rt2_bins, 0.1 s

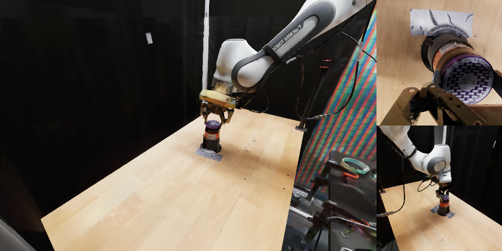R 663 113 127, 16 1 -99, 94 32 16, 67. Camera 343 647 469, 58 -66 -49, -75 -66 -1

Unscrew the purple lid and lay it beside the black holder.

0 128 128 128 126 127 140 177
